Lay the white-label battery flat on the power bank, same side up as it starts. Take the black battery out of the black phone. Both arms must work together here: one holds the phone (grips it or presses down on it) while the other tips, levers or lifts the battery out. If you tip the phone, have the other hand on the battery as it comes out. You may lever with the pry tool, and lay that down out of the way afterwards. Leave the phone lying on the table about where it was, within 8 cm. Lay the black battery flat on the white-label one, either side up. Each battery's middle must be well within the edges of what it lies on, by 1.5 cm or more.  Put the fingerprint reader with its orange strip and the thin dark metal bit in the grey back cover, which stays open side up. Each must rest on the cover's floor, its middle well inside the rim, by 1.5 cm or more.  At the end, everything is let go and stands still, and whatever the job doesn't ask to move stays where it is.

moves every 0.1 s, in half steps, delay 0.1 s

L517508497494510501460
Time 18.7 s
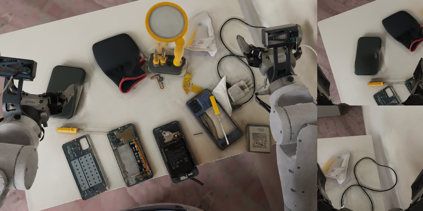C575 R568722356484524596599498517127e592749230 L445717321506558581600500493126e393711216

L533514493487520501460
L557524487478532504460
L574532486474542507460
L588536484469550511460e507474569
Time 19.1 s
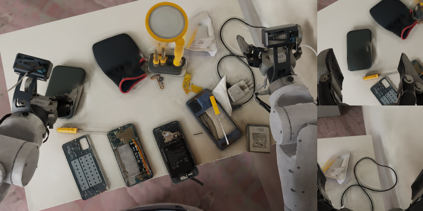C575 R568722356484524596599498517127e592749230 L453721318518567572597500475078e394710220

L590538483468552512460e512468583
L588538484472554520460
L590540483471554522472
L597540480473556523486e554474603
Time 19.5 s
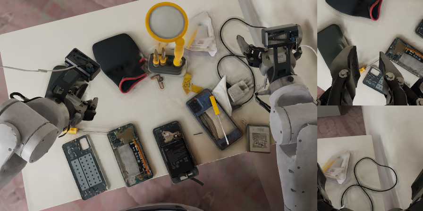C575 R568722356484524596599498517127e592749230 L471729314532584544580500441023e398706236

L598538483476556525500e551442604
L599546481480554530500
L601550481483554532500
L609558476487550527500e594452586
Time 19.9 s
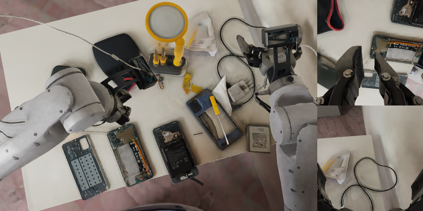C575 R568722356484524596599498517127e592749230 L491738309528595517551500414015e411699256

L610560479493544522500
L609566476497530512500
L610568475501520503500
L603568475502510494500e566500520
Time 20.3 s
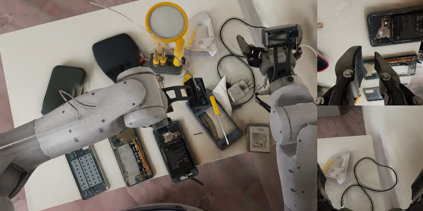C575 R568722356484524596599498517127e592749230 L513750305520598507527501404015e430695268

L596566475499506490500e555496515
L561550488502502494500
L544534488
L522518493
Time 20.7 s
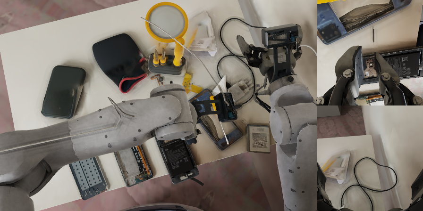C575 R568722356484524596599498517127e592749230 L530761302526596507523500403015e440696271

L509506497e505492503
Le498488503
hold
hold
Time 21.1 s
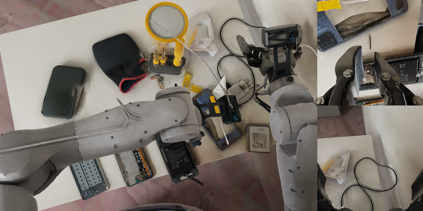C575 R568722356484524596599498517127e592749230 L532762301526596506523500403015e442696271

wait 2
L501506498499502504500
L504512498499502509500
L507512497498502511500
L506512499498502511500e528474512
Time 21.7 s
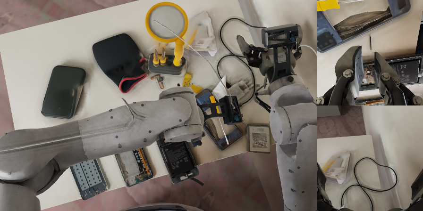C575 R568722356484524596599498517127e592749230 L532764301522597506523501403015e445695272

L506512499498502511500e530468513
L502512504499502512500
L503514502500502507500
L502514501
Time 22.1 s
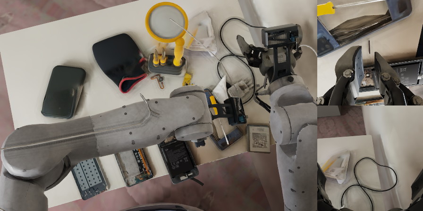C575 R568722356484524596599498517127e592749230 L533766301516599504522500402015e450692273

L501514498e508484506
L501512498e507480504
L498506503
L499504502
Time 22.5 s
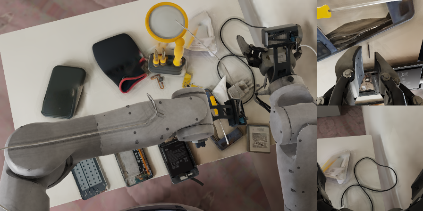C575 R568722356484524596599498517127e592749230 L533769301515599504521500402015e451690274

L501506498
L501506498
L501506498e507486504
L501506498e507484504
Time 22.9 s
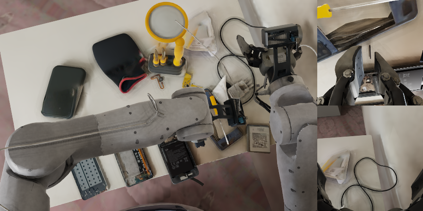C575 R568722356484524596599498517127e592749230 L533769301515599504521500402014e452690274

L499504502
L500506500
L501506498
L501506498
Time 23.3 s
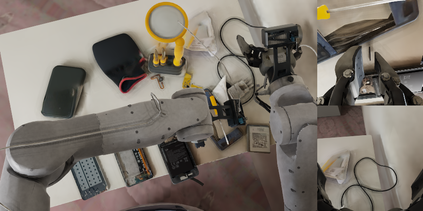C575 R568722356484524596599498517127e592749230 L533770301515599504521501402014e452688274

L501506498
L500500500
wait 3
L500502500500500500486
L500504500500500500486
L500504500500500500494
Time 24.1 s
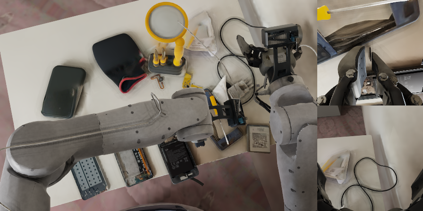C575 R568722356484524596599498517127e592749230 L533771301515599504521501402003e452688274

L501504498
L501490498
L501476498
L502458501
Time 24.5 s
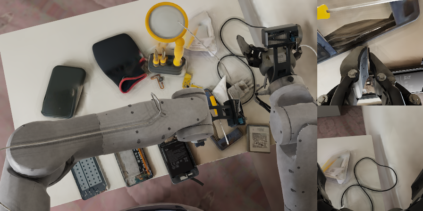C575 R568722356484524596599498517127e592749230 L533770301515599504521501402000e452687275

L502448504
L502456504e496464507
L503468502e499466504
L497486505
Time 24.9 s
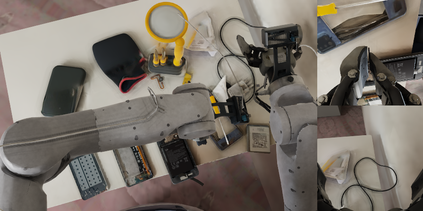C575 R568722356484524596599498517127e592749230 L534762300515599503521500402000e451683275

L499496502
hold
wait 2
L478498490
L456498480
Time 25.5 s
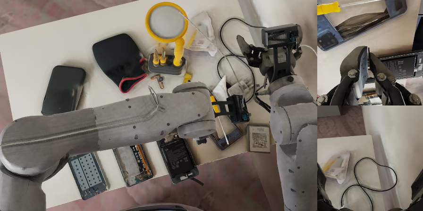C575 R568722356484524596599498517127e592749230 L533761300515599504521501402000e449681275

L421498467
L399498457500504500500
R503514481497504498460 L384498450
R509528461493506496460 L382496446
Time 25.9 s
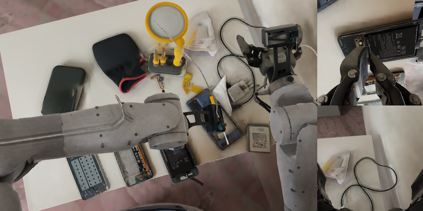C575 R568722355485524596599498516121e592749229 L517760294515599504520501402000e433679273

R511544440487508494460 L383496444500504500500
R516552429486512493480 L382496446
R514554425486512493491 L382496446
R514556425483512493500 L382496446
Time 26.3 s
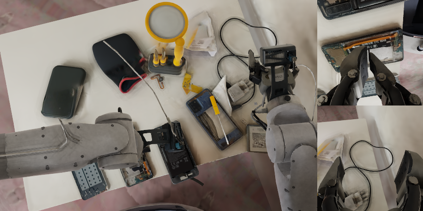C575 R571730344493533594599495509077e593750219 L493759283515599504519501402000e411675262

R515556423483512493500 L385498445500502500500
R510554423484510494500 L385498445
R510556423484510494500 L406508454500502500500
R510556423483512493500 L425520465e451510415
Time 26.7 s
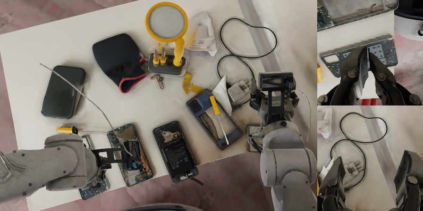C575 R574741329503543590600491501075e594750205 L470759274515599504517501401000e393673244

R510556423483512496500 L458540477e477522456
R508554426483512496500 L484552487
R509542443488508497500 L497544493
R502530461491504499500 L499534494
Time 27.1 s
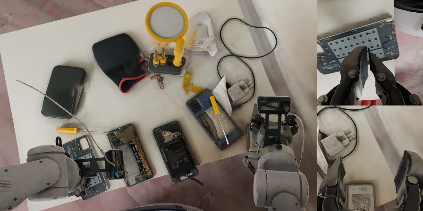C575 R577751315513552585599487494075e594748193 L462766270515599504517502401000e388675235

R502514479 L501518498
R498504492 L501506498
R498500499
hold
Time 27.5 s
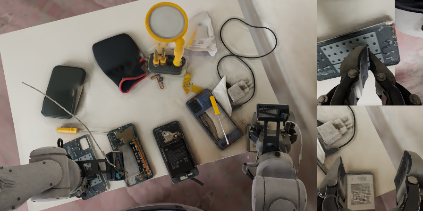C575 R578754311514554583599486493075e594746188 L462770270515599504517501401000e388677236

hold
R491526477500496500500
R482552455500492500500
R482576447496490502500
R487580455494492501500
R498562474
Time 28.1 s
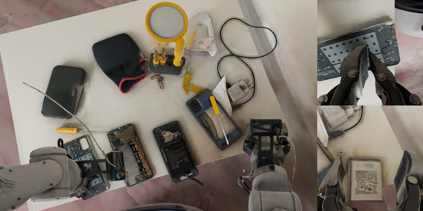C575 R575763304509553584599487497075e595741178 L462770270515599504517501401000e388677236

R499544487
R499518497
R499510497
R498510496
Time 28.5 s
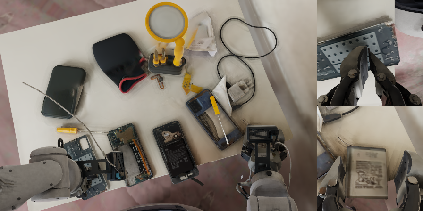C575 R575769302509553584599486498075e595739175 L462770270515599504517501401000e388677236

R498510496
R499510497
R499510497
R498510496
R498510496
R499508497498500496500 L499500502500500500514
R499504497498500492500 L499500502500500500513
R499506497497500493470 L500500500500502500510
R499506497498500496470
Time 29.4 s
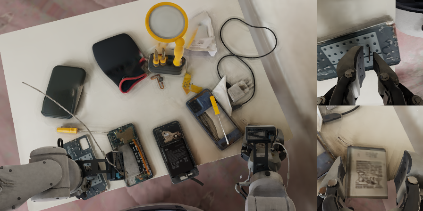C575 R574768302510553584599483498070e595739175 L462770270515599504517501401011e388676236

R502506497498500499480 L500472500
R502506497498500499484 L500444500
R502482508498500499484 L488410514501500503524
R502458523498500499484 L473392523501500506524
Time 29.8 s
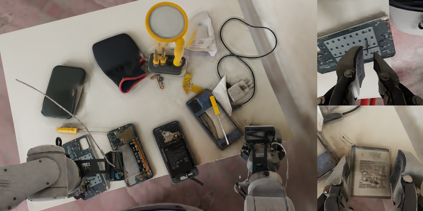C575 R574768302511554584599483498062e595740176 L462763269515599502516499401016e387674234

R502440533 L456384541504500508516
R504434534506500499490 L446386546503500509500
R503458521 L441388550504498512500
R502478511 L440388551504498512500
